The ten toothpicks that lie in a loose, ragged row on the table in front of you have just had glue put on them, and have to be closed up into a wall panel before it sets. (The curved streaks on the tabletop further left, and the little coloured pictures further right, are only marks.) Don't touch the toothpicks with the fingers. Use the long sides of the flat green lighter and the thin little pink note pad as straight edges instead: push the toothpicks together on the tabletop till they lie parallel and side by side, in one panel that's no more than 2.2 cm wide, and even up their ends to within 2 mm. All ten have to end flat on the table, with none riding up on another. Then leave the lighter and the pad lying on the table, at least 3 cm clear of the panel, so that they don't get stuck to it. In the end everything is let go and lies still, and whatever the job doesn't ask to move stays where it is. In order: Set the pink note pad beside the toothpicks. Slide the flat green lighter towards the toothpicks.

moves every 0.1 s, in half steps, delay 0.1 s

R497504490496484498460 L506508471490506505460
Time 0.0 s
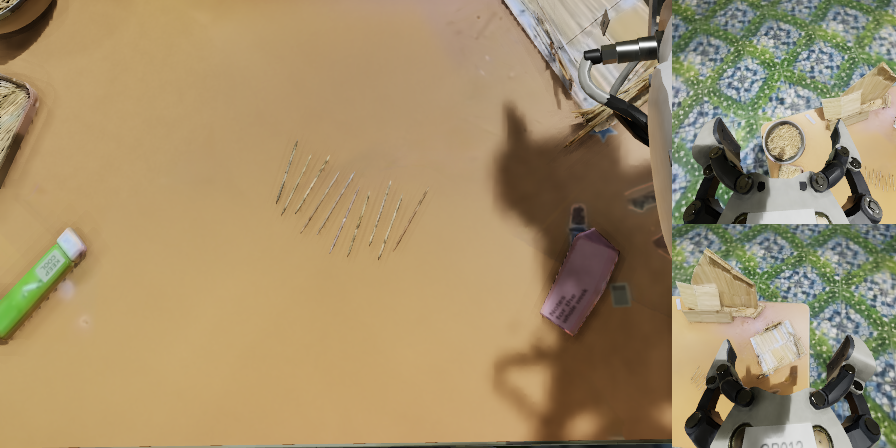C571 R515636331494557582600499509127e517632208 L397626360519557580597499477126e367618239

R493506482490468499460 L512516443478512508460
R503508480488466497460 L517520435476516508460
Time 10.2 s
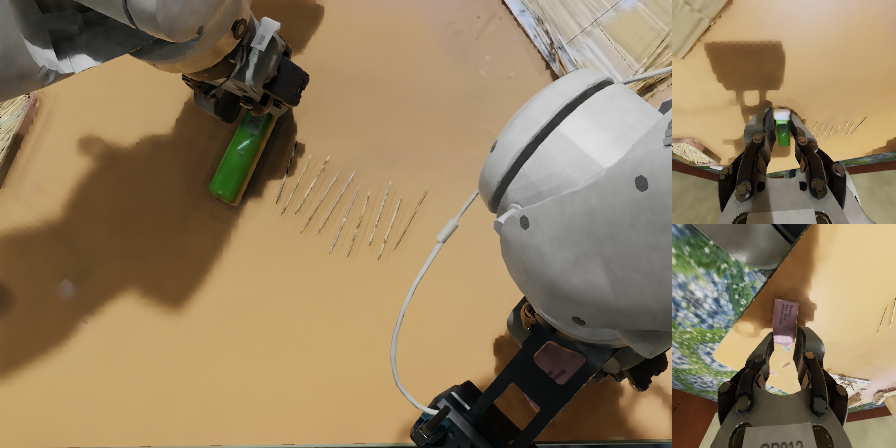C571 R498675273490599490429500571027e553552268 L448676317502600503590500457019e381588282

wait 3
L508506495
L516512493500502500490
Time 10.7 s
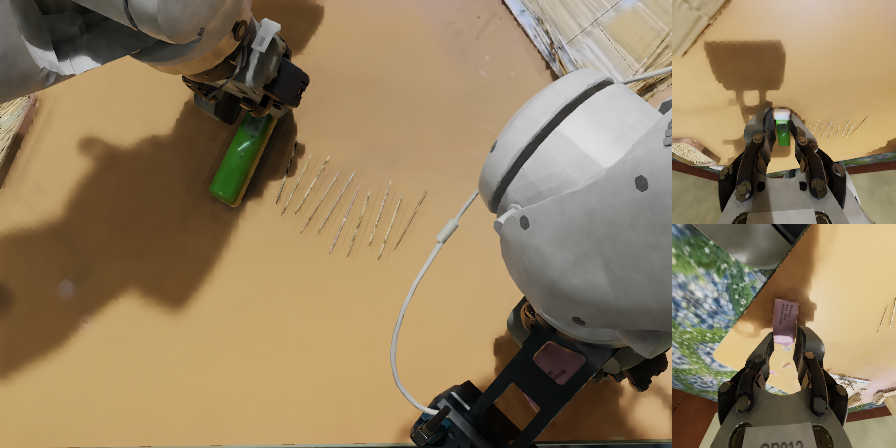C571 R498675273490599490429500571027e553552268 L448677317502600503591500457019e381588281

L519510489
L521504488
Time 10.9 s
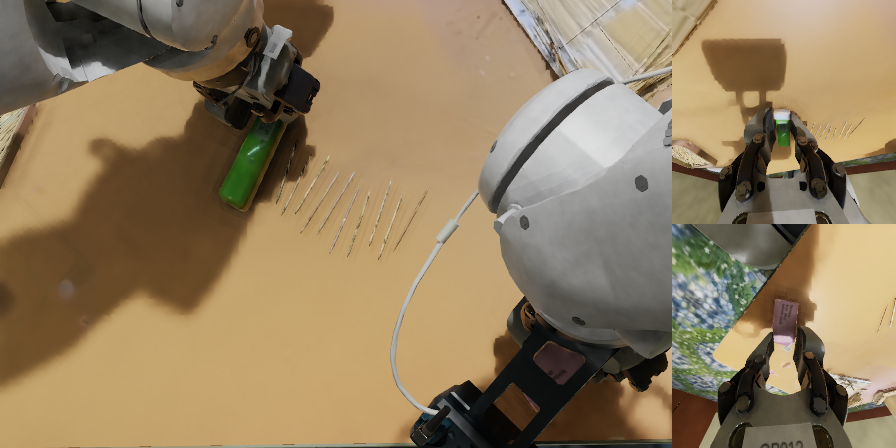C571 R498675273490599490429500571027e553552268 L450678316502600503590500457019e383589281

L525504486
L529504484
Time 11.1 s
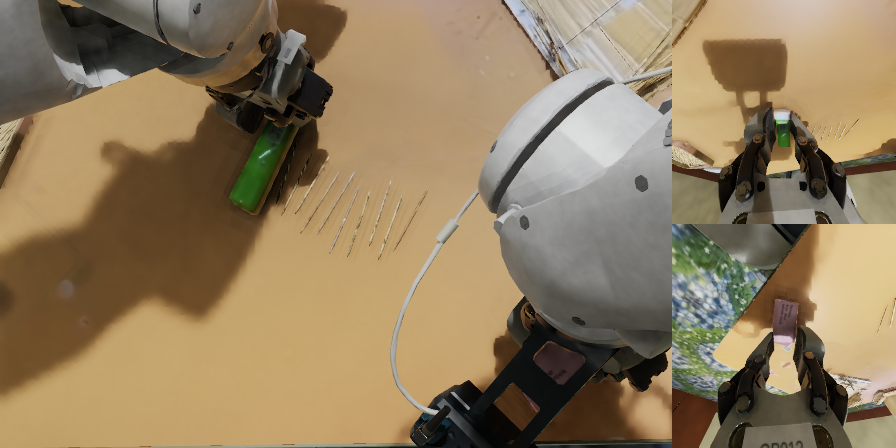C571 R498675273490599490429500571027e553552268 L452678315502600504590500457019e385589281

L529502484
L529502482
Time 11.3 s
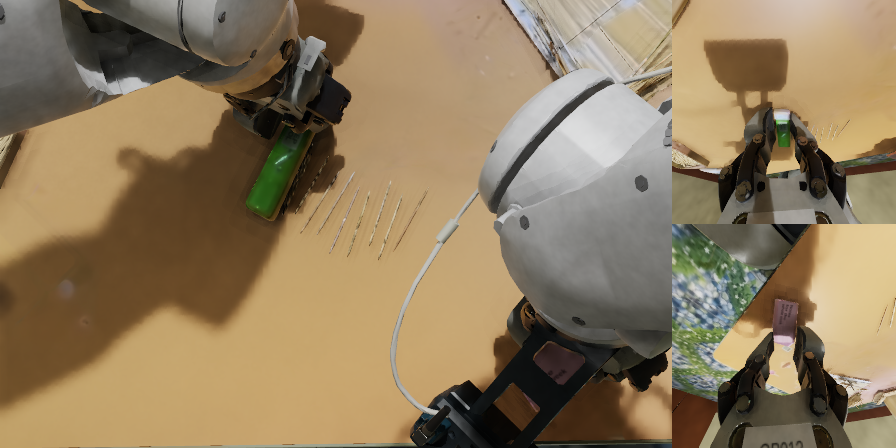C571 R498675273490599490429500571027e553552268 L455678314502600504590500457019e387589281

L529504484
L531504484
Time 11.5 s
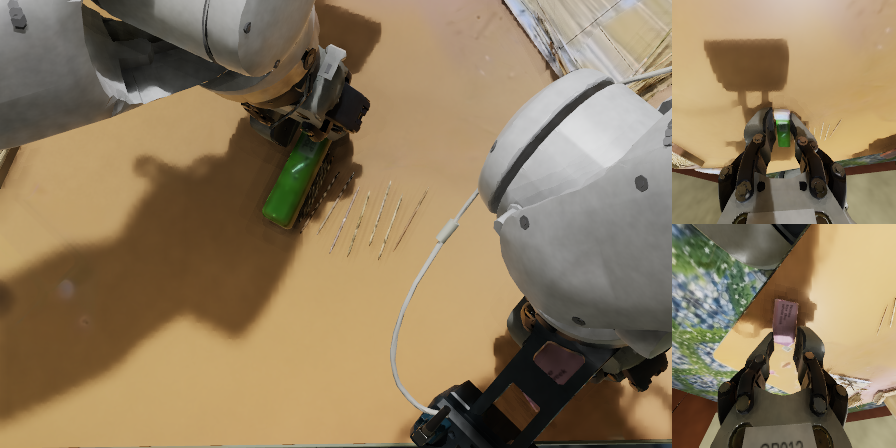C571 R498675273490599490429500571027e553552268 L458678312502600504590500457019e389590281

L500500500
L500500500
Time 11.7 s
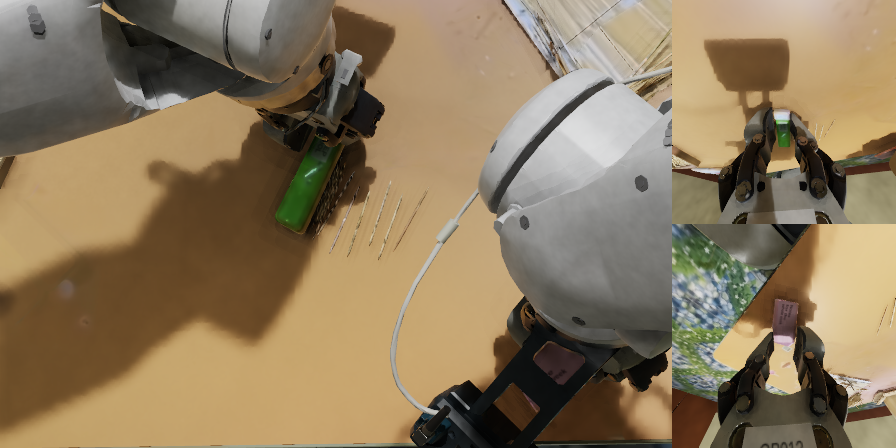C571 R498675273490599490429500571027e553552268 L460678311502600504590500457019e390590281

L494500502
hold
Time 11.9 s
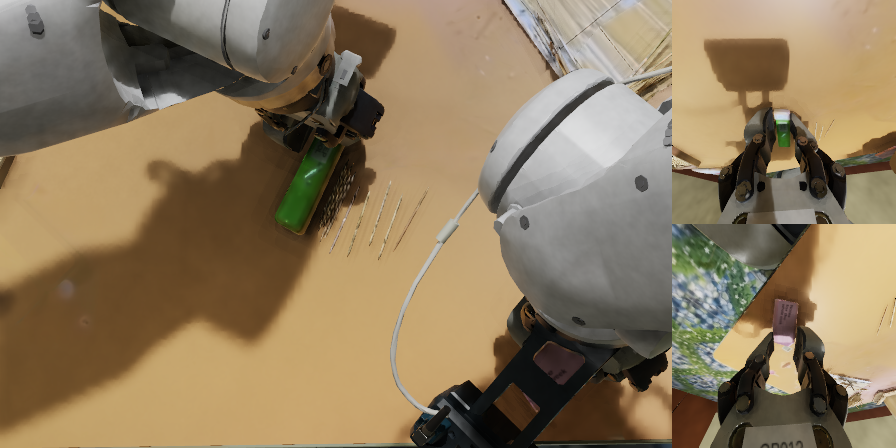C571 R498675273490599490429500571027e553552268 L459678311502600503590500457019e390590281

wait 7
L508500497
L516500493502500500490
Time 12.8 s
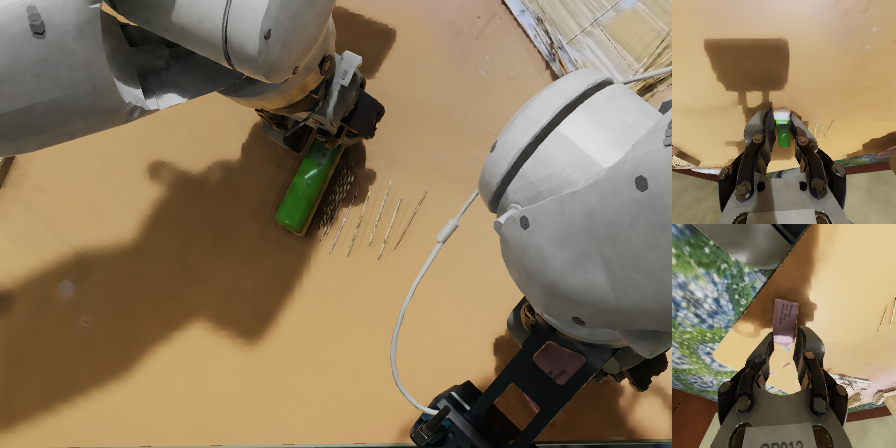C571 R498675273490599490429500571027e553552268 L460678311502600503590500457019e391590281

L525500488
L529500486
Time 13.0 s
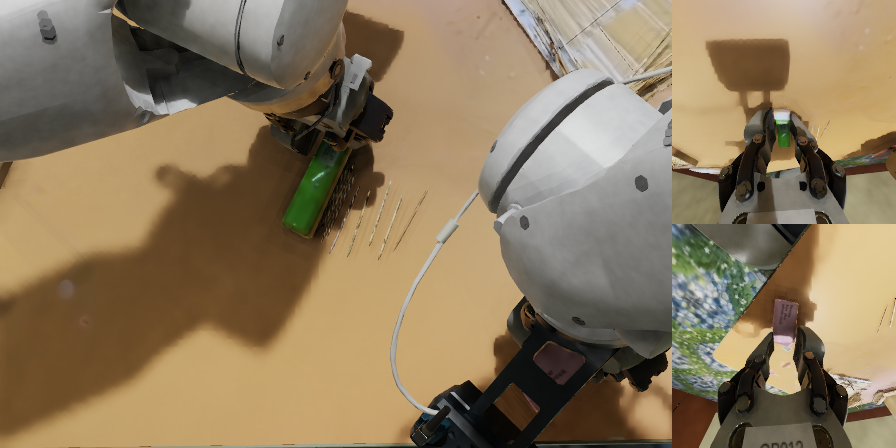C571 R498675273490599490429500571027e553552268 L461678310502600504590500457019e392590280

L531500486
L529502488
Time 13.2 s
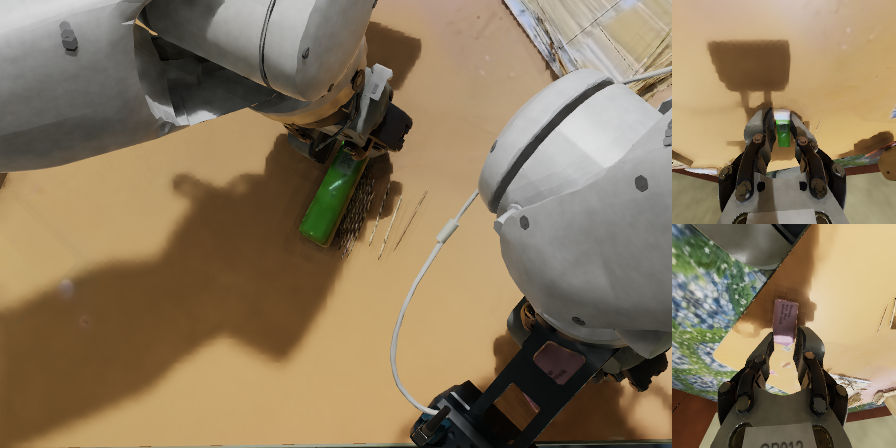C571 R498675273490599490429500571027e553552268 L464678309502600504590500457019e394590280

L529502488
L529502488
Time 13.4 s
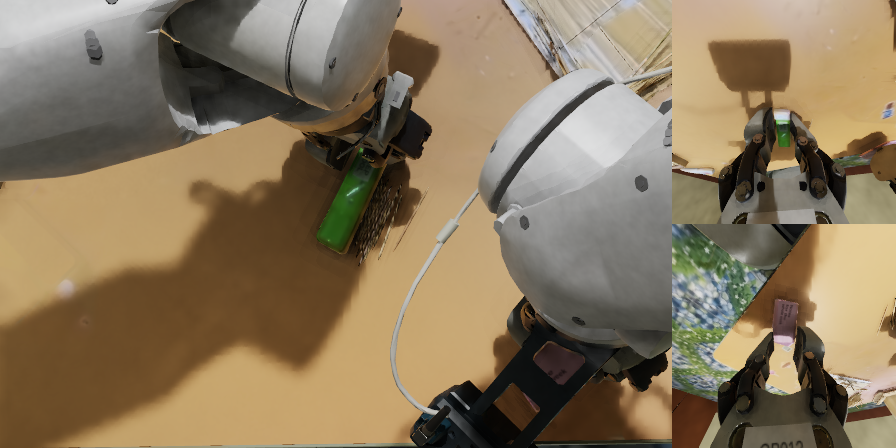C571 R498675273490599490429500571027e553552268 L467678307502600504590500457019e397590279

L521500490
L514500495
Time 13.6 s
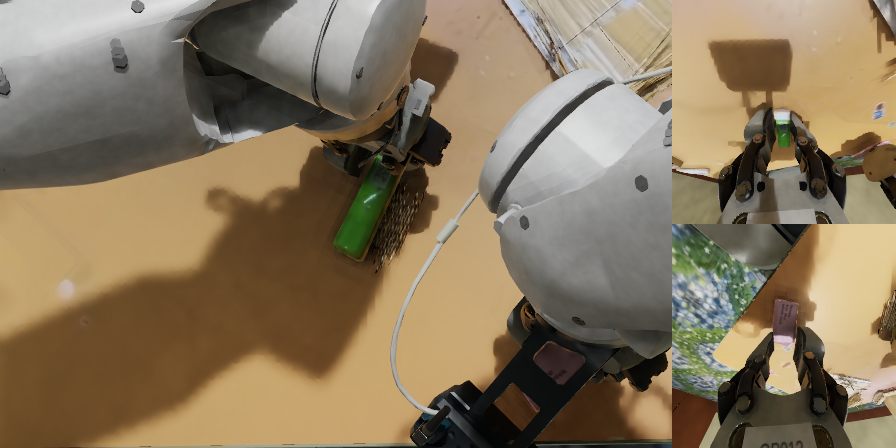C571 R498675273490599490429500571027e553552268 L470678306502600504590500457019e399591279

L498500502
L488500507
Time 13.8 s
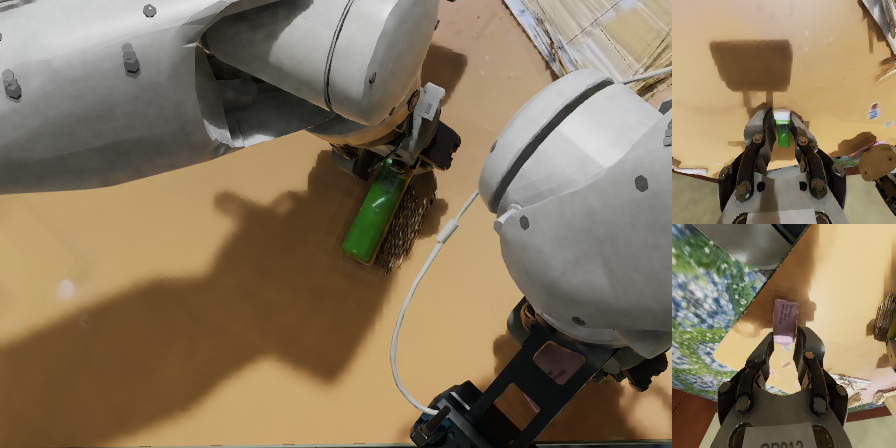C571 R498675273490599490429500571027e553552268 L471678306502600504590500457019e400591279

R490500499500516500490 L465492515
R480502499500532500490 L449484518
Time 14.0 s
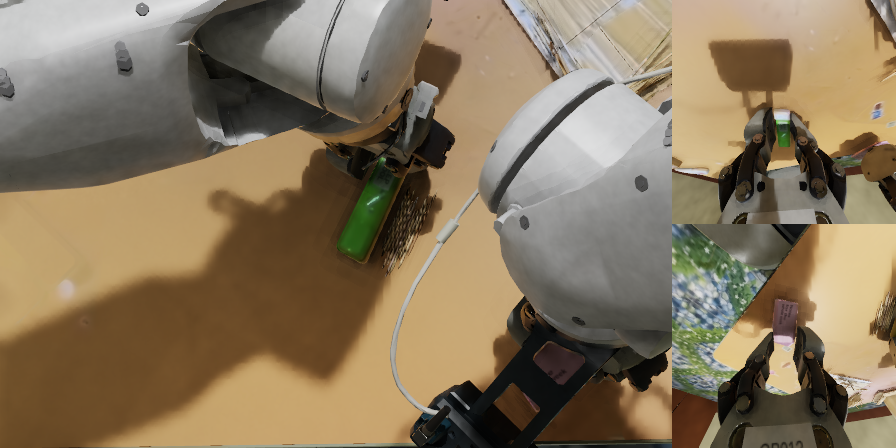C571 R497675273490599490431500572027e553552268 L469678306502600504590500457019e398591279

R474502498500536500490 L437486523
R476502498500534500490 L435492521
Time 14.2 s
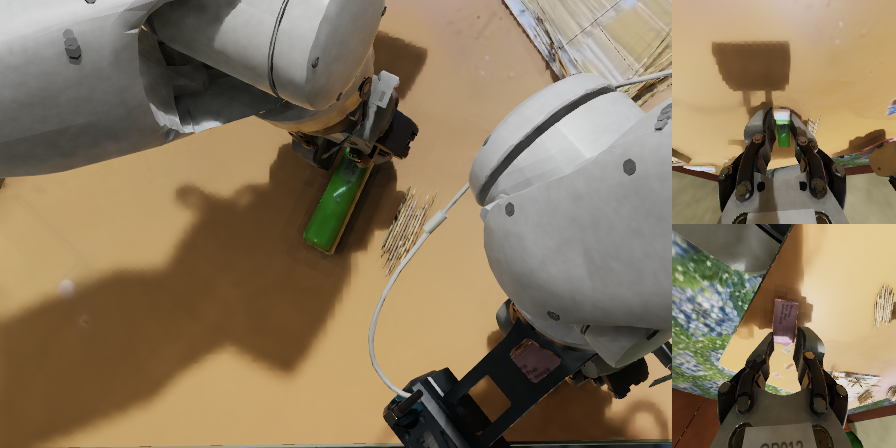C571 R495675273489599492441500581027e554553268 L463676308501600504590501457019e393590280

R484502497500522500490 L453496515
R484502497500522500490 L453496515
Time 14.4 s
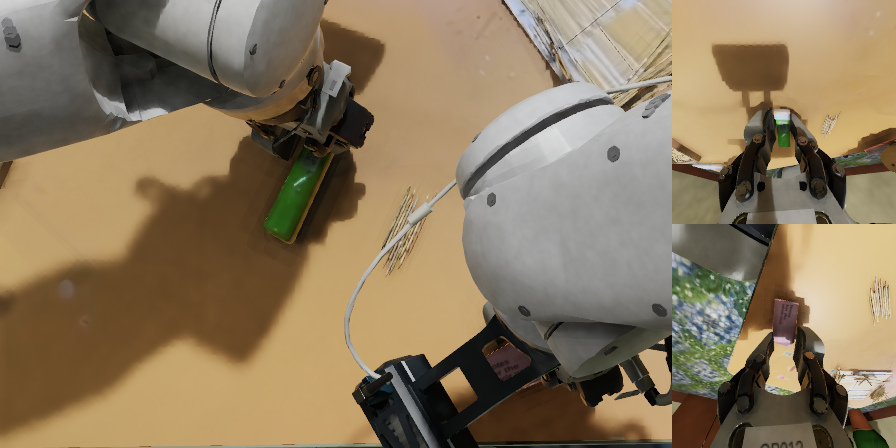C571 R493675272489599493451500587027e553555269 L457676310501600504590501457019e387589281

R480502499500528500490 L443496518
R484500499500522500490e506520496 L447498520
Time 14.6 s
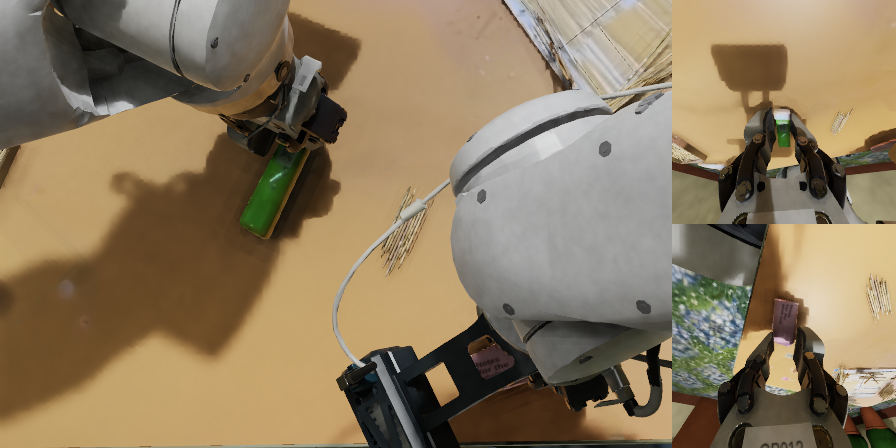C571 R492675272488599494459501591027e553556269 L452676311501600504590500456019e383589281

R482500497500524500490e508524495 L449498518
R476502498500534502490 L443500518
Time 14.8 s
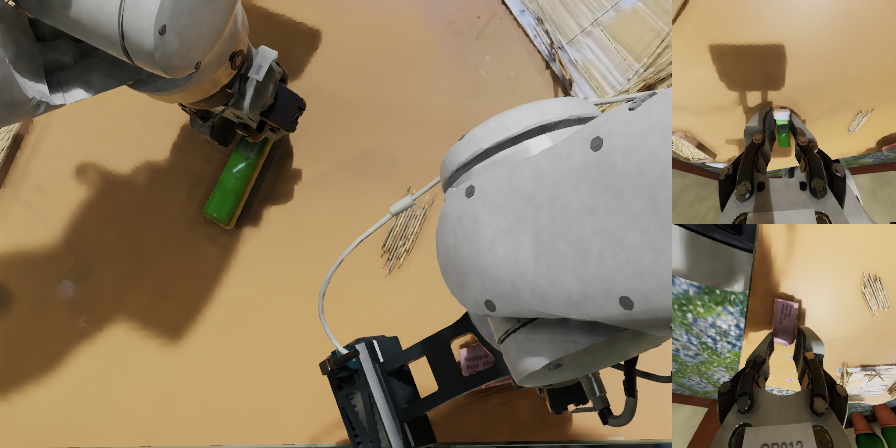C571 R490675272488599495467501594027e554558269 L446676313501600504590501457019e378588281

R482502497500522502490 L457500515
R484502497500522500490 L482504507
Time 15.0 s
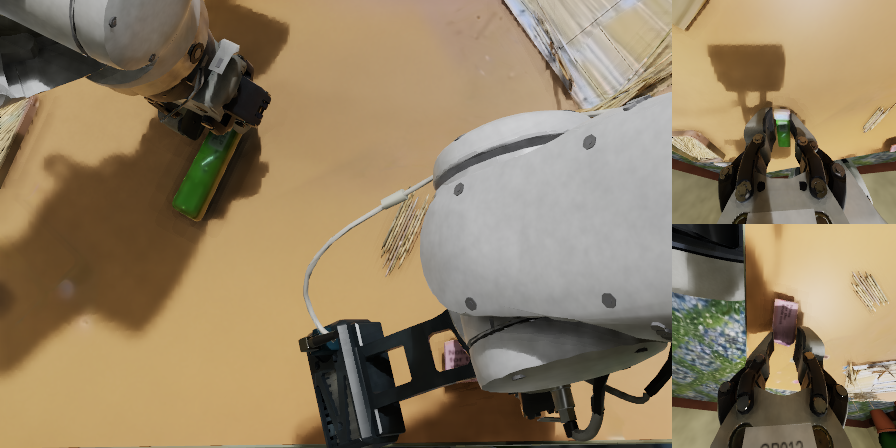C571 R488675272487599497478500597027e554560268 L440676315501600504590501457019e374587281

R480502497500534500490 L496510502
R474502496500536500490 L494510502
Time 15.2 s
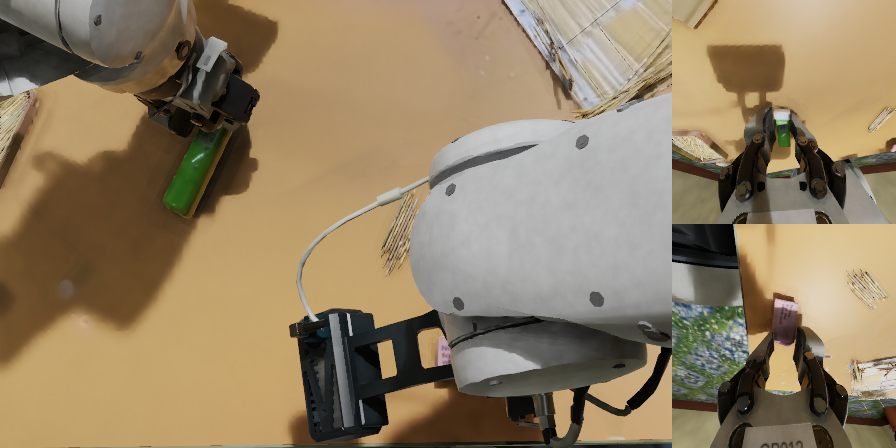C571 R486675272487599498488500599027e554562269 L439677315502600504590500456019e373587280

R472502496500536500490 L496504502
R472502496500536500490
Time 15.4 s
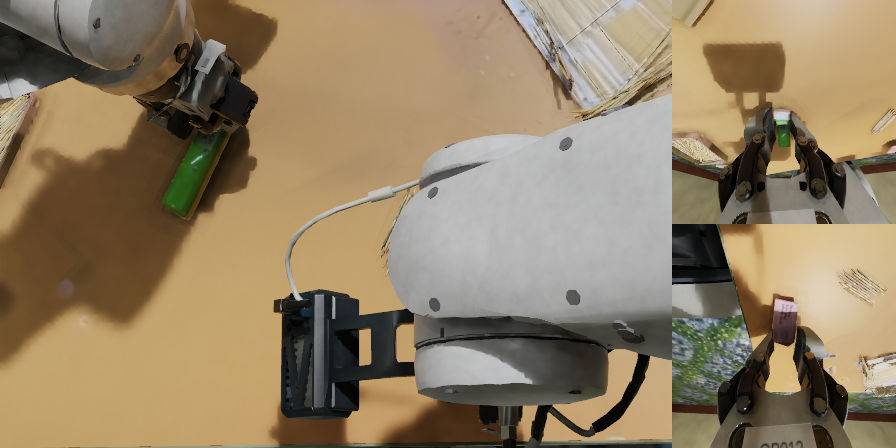C571 R484676272488599500502500600027e553564269 L439678315502600504590500457019e373588280

R472502496500536500490
R472502496500536500490e496538498
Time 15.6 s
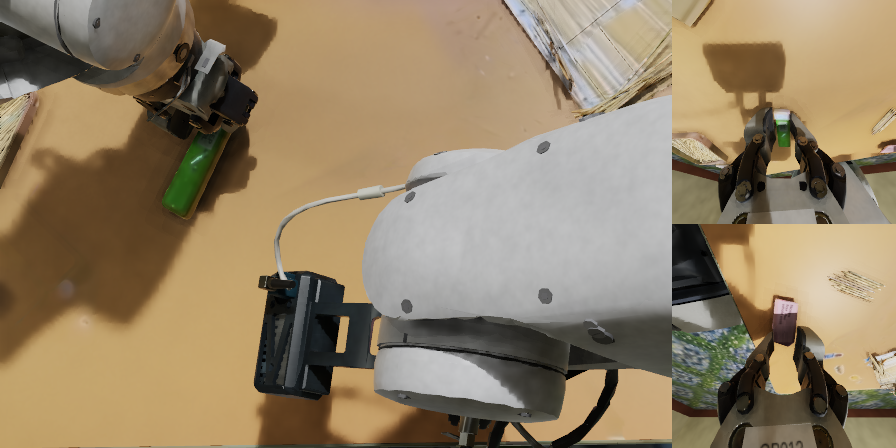C571 R481676272488599502516500599027e552567270 L439678315502600504590500457019e373588280

R472502496500536500490e496540496
R470504502500528502490
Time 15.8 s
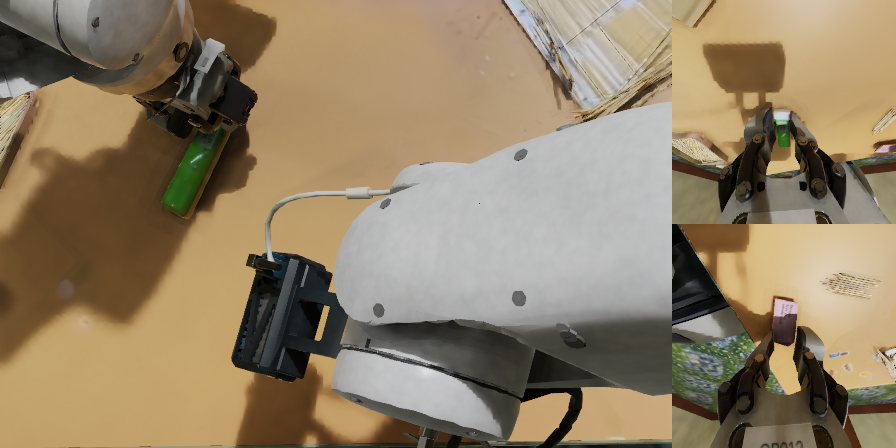C571 R479676272489599504530499595027e551571270 L439678315502600504590500457019e372588280

R471506508500516502490
R479506512500510500490
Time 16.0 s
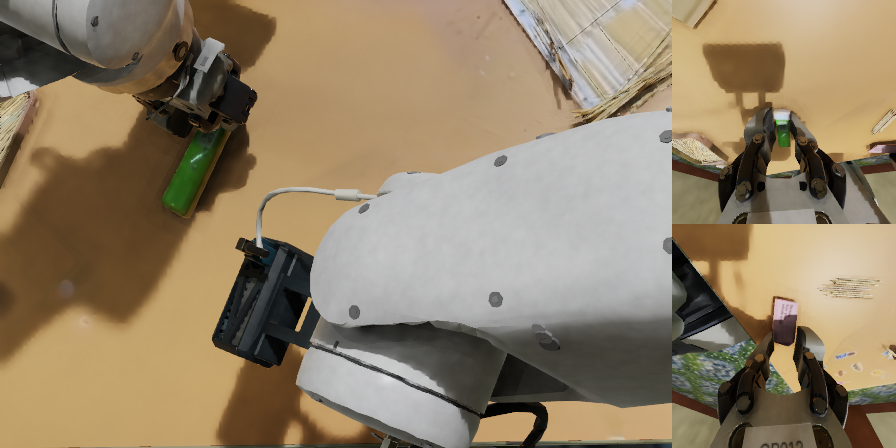C571 R476676272489599505538500592027e550574270 L439678316502600504590500457019e372588280

R485504511
R487504511
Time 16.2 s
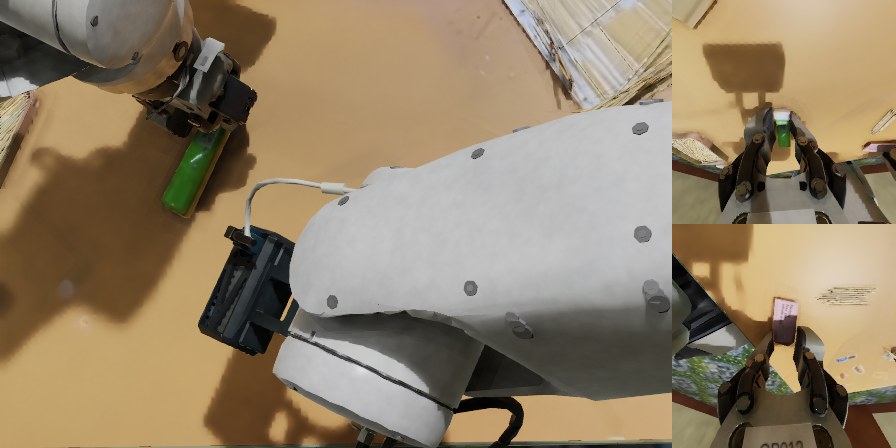C571 R474677273489599505541500591027e549575271 L439678316502600504590500457019e372588280

R487504511
R489506511
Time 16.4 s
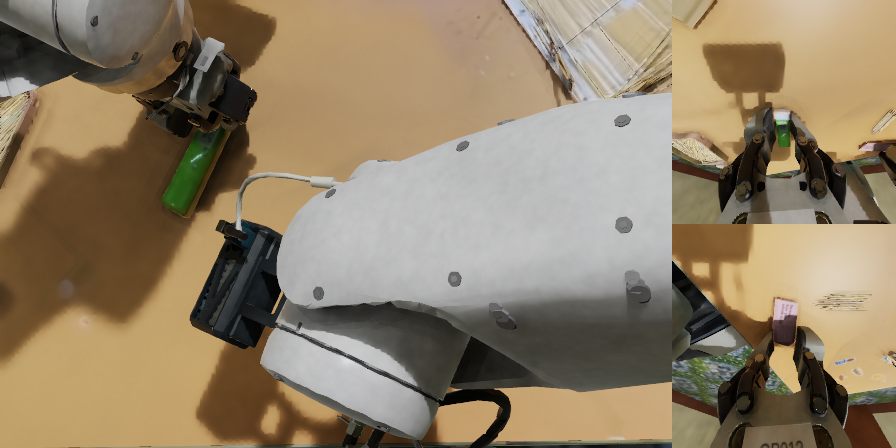C571 R472677273489599505541500591027e547575272 L439678316502600504590500457019e372588280

R489506511
R489504509
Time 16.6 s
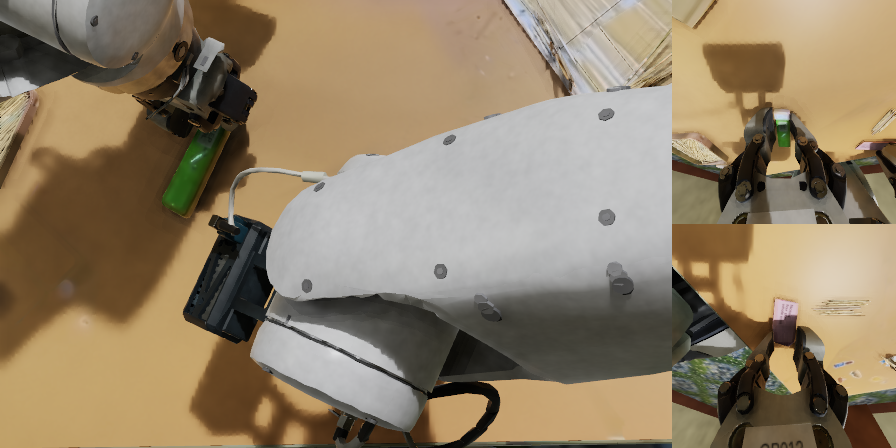C571 R471678274489599505541500591027e546576272 L439678316502600504590500457019e372588280

R492502507
R496502504
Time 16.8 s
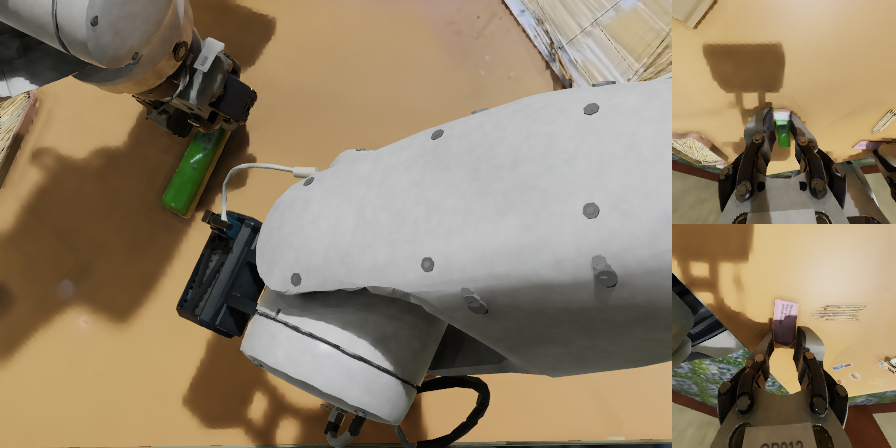C571 R470678275489599505541500591027e545576273 L439678316502600504590500457019e372588280

hold
hold
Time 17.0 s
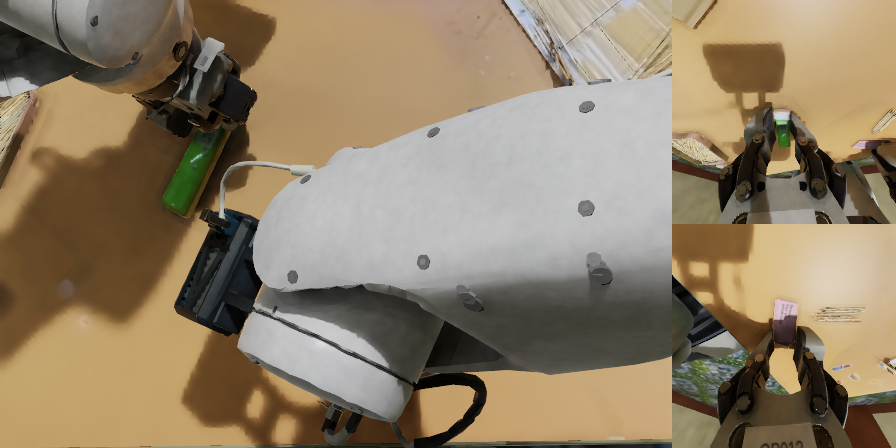C571 R470678275489599505541500591027e545576273 L439678316502600504590500457019e372588280

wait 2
R504502506
R507504512
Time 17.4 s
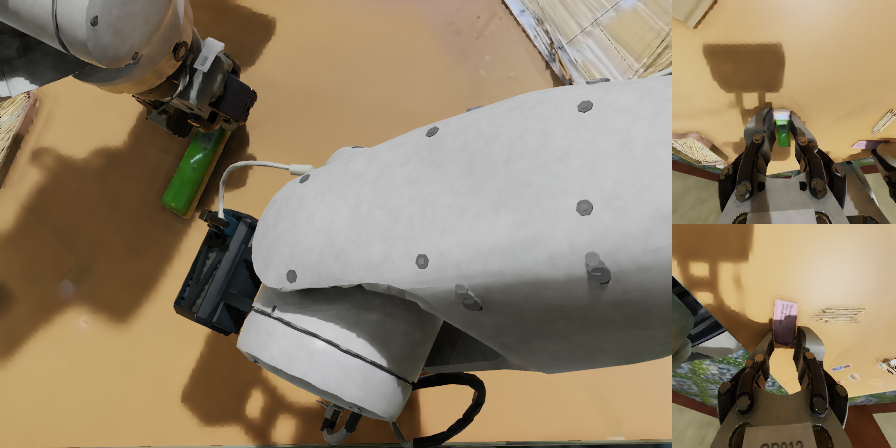C571 R470678275489599505541500591027e545576273 L439678316502600504590500457019e372588280

R507504516
R509502519
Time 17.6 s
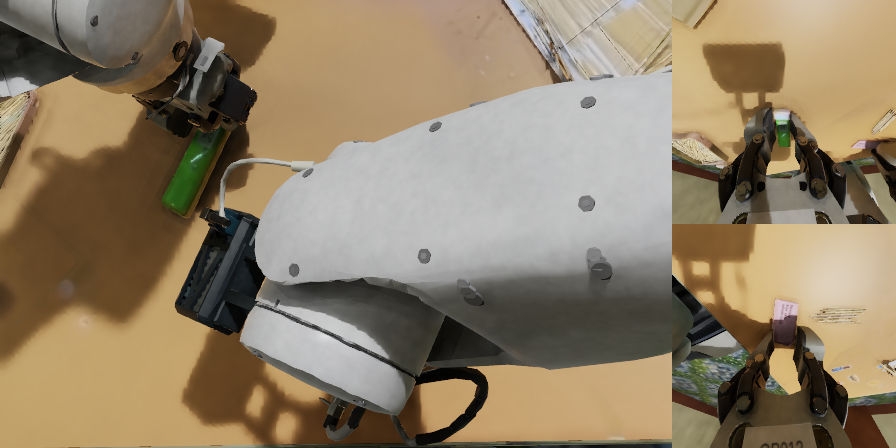C571 R470678275489599504540501592027e545576273 L439678316502600504590500457019e372588280

R512502523
R514504525
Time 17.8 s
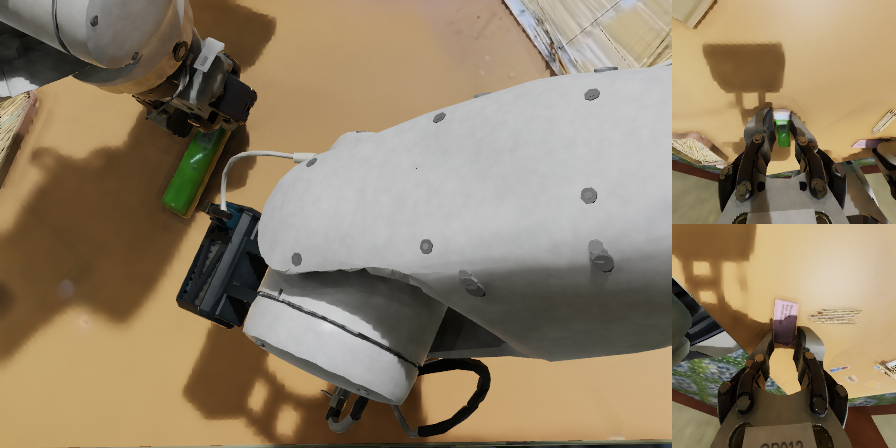C571 R470678277488599504540501592027e545576273 L439678316502600504590500457019e372588280

R514504525
R516502529
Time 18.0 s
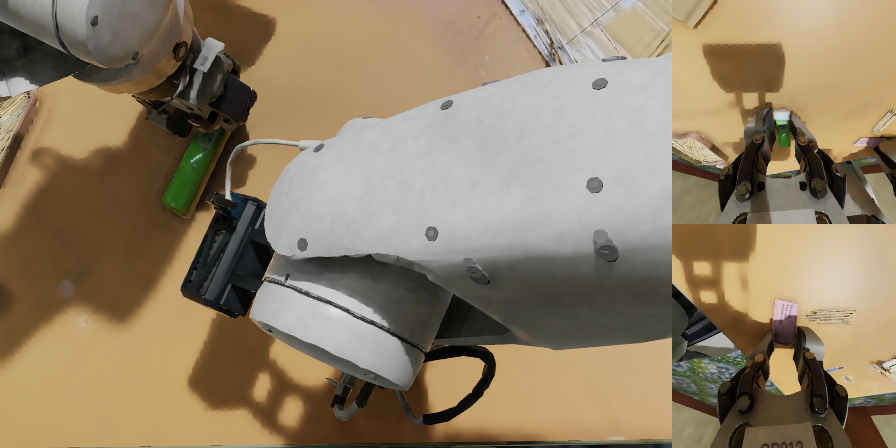C571 R471678278488599504540501592027e546576273 L439678316502600504590500457019e372588280

R518502529
R516504527
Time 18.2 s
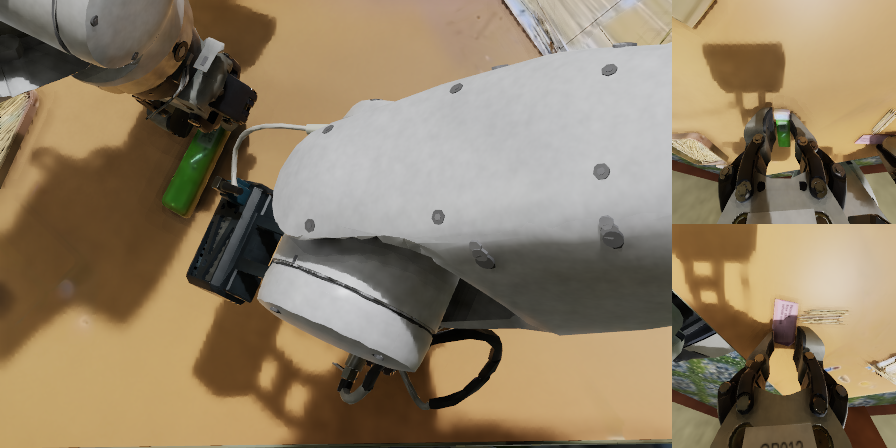C571 R472678280488599504540501592027e546575273 L439678316502600504590500457019e372588280

R514504521
R511502519
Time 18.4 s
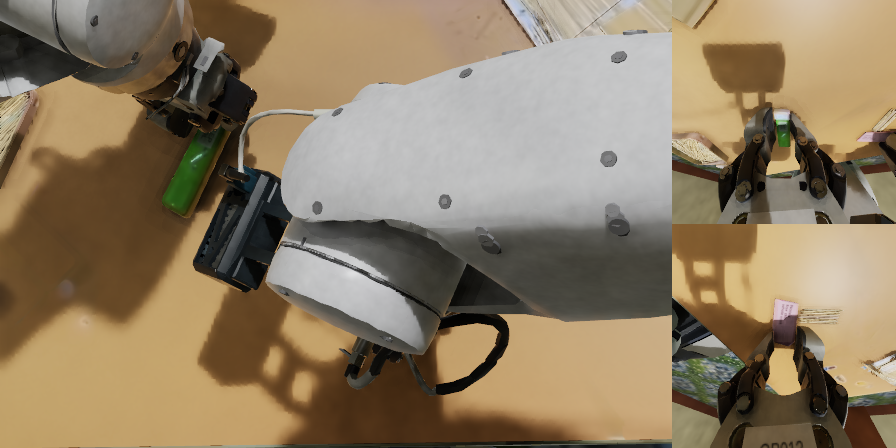C571 R473678282488599504540501592027e546575273 L439678316502600504590500457019e372588280

R509502507
R502502494
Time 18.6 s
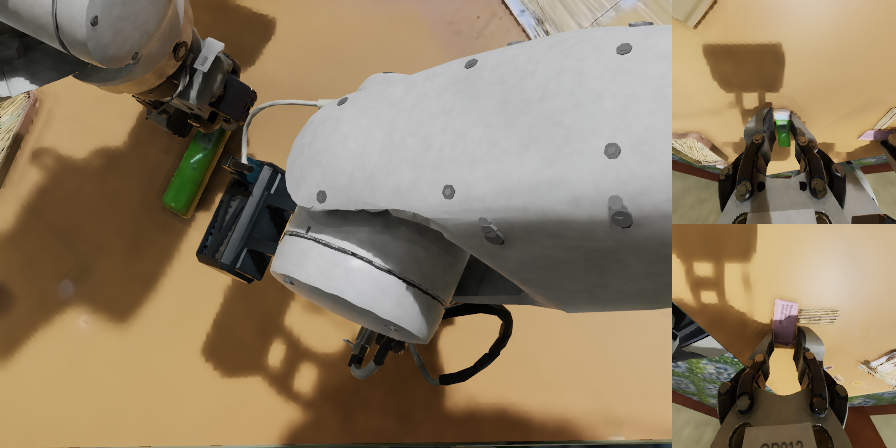C571 R473678283488599505540501592027e547575272 L439678316502600504590500457019e372588280

R498498474
R495494460
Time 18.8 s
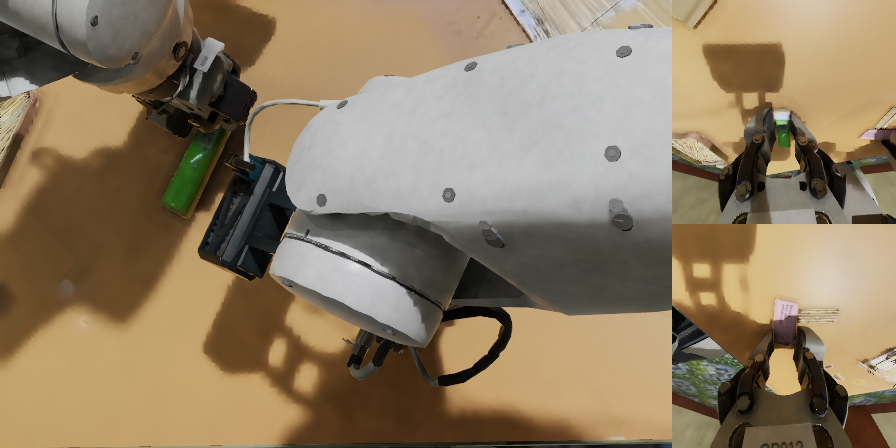C571 R473678282489599506541500591027e547575272 L439678316502600504590500457019e372588280

R496494466
R498498474e507512491
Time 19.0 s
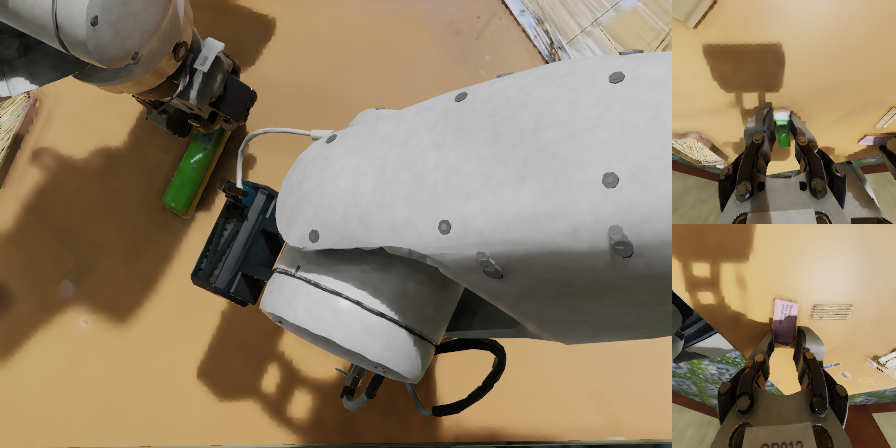C571 R472678279489599505541500591027e547575272 L439678316502600504590500457019e372588280

R500502478e509514491
R498500478
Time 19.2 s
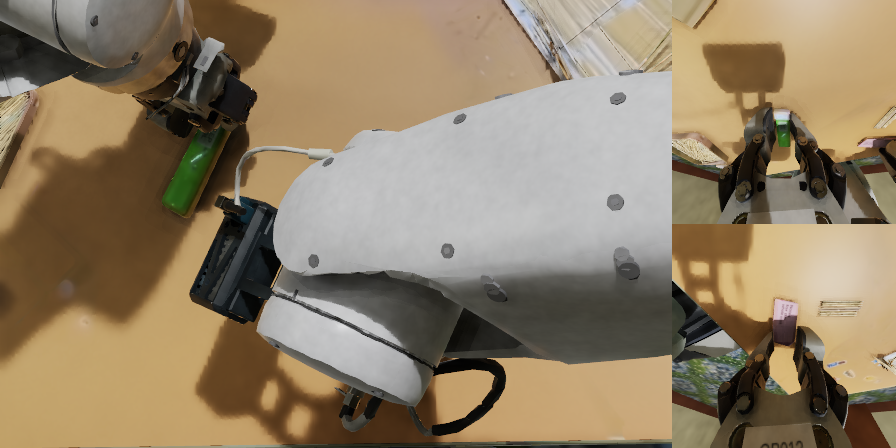C571 R473678276489599505541500591027e547576272 L439678316502600504590500457019e372588280

R499500482
R499500484
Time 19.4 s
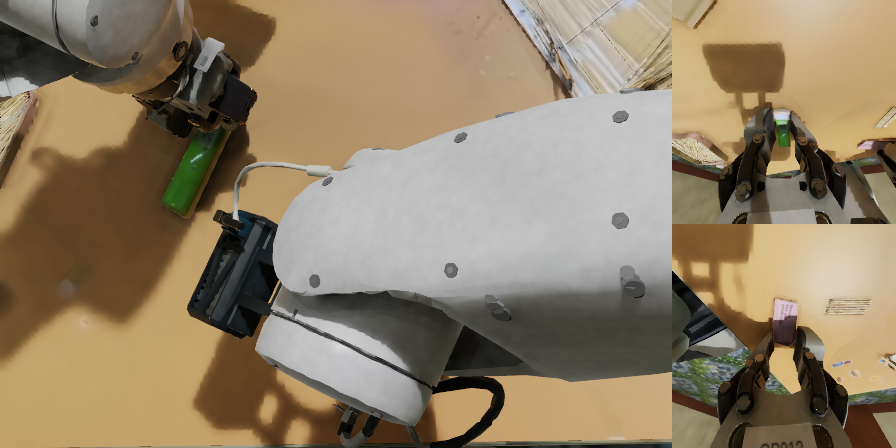C571 R472678274489599505541500591027e548577271 L439678316502600504590500457019e372588280

R501500486
R501504488
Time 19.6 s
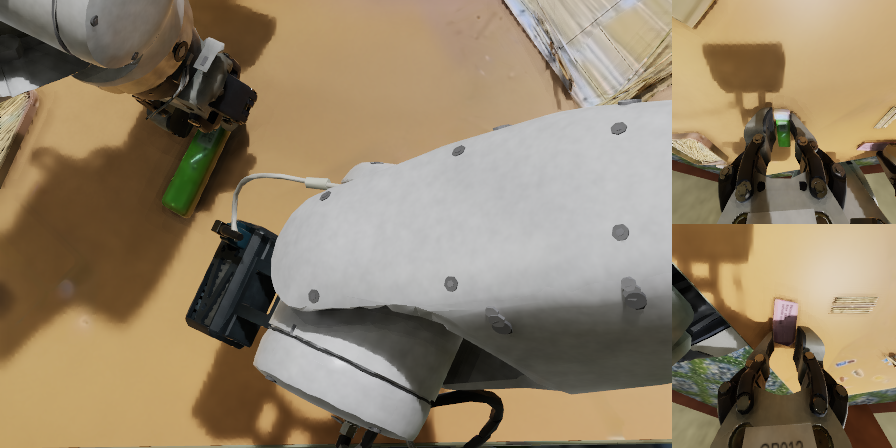C571 R472678273489599505541500591027e548577271 L439678316502600504590500457019e372588280

R501508488
R501506492
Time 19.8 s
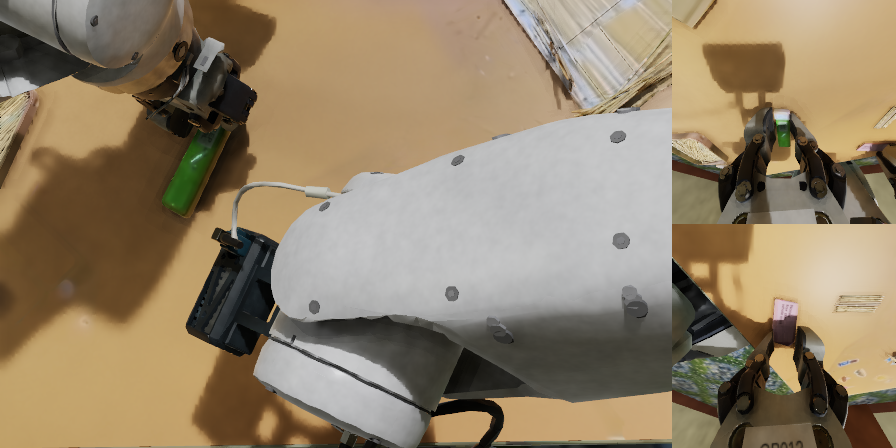C571 R472678272489599505541500591027e548577271 L439678316502600504590500457019e372588280

R500502496
hold
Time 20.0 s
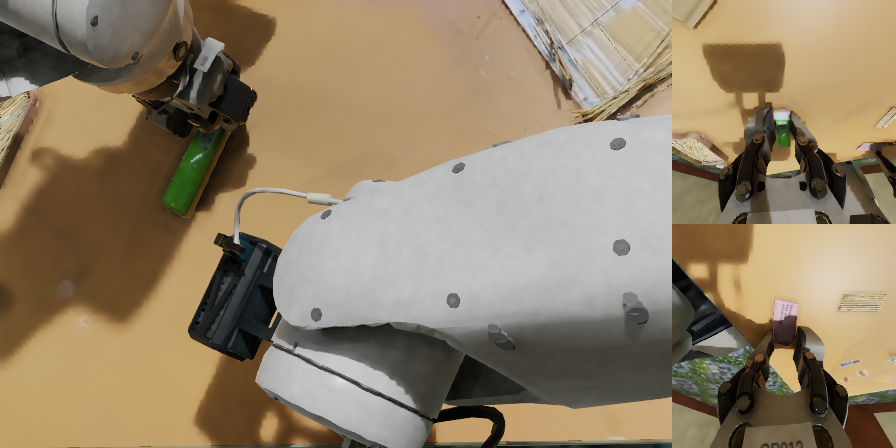C571 R472678272489599505541500591027e548578271 L439678316502600504590500457019e372588280

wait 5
R500502498500498500530 L500500500500500500537
R500502498500498500530 L500500500500500500537
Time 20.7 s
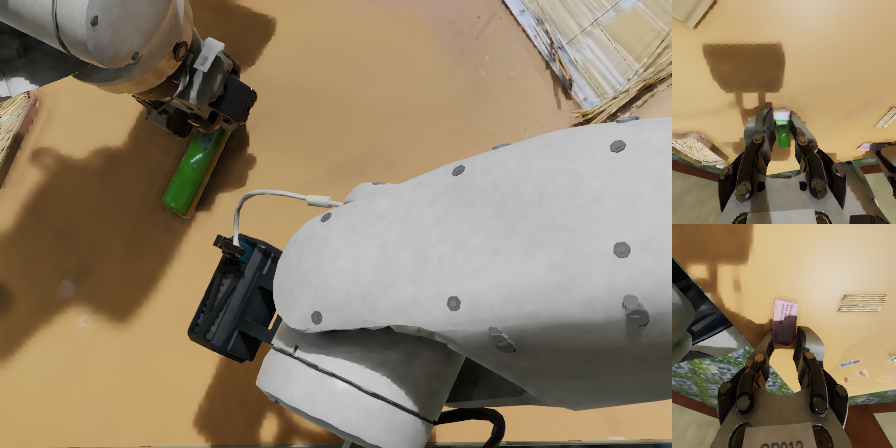C571 R472678271489599505541500591030e548578271 L439678316502600504590500457023e372588280

R500500502500500500521 L500500500500500500527
R500500502500500500505 L500500500500500498508
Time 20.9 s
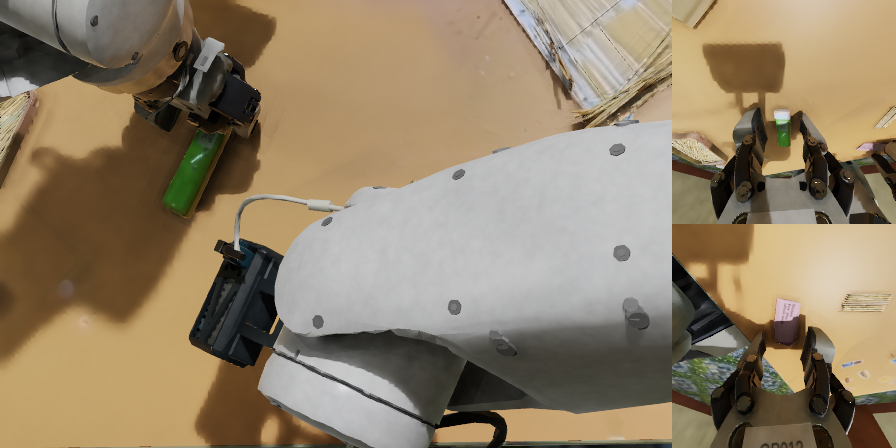C571 R472679271489599505540500591053e547578271 L439678316502600504590500457050e372588280

hold
hold
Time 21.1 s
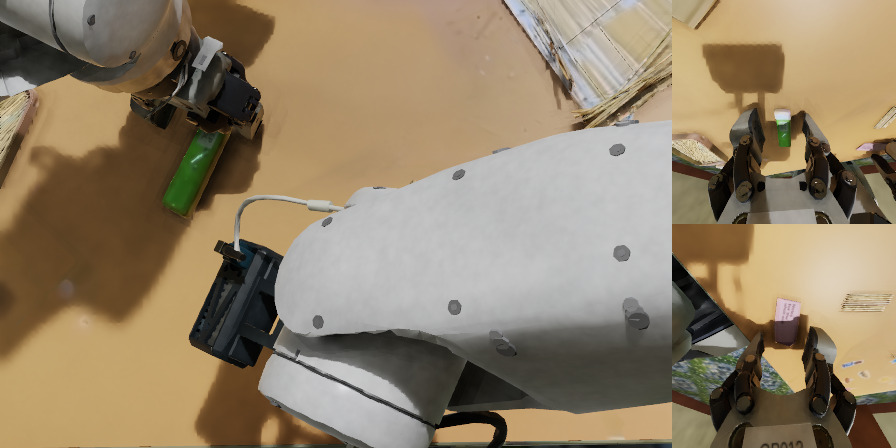C571 R472679271489599505540500591055e547578271 L439678316502600504590500457054e372588280

hold
R500482502 L502484498
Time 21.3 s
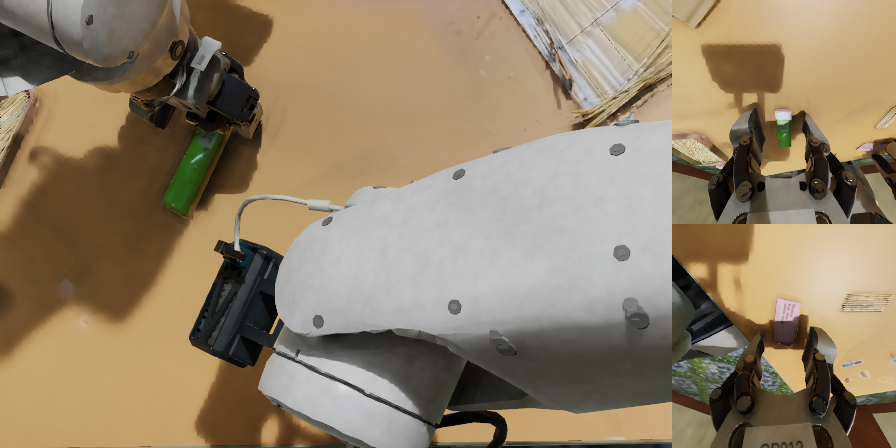C571 R472679271489599505540500591055e548578271 L438678316502600504590500457054e372588280

R500466502 L500468498
R510448501 L490448505
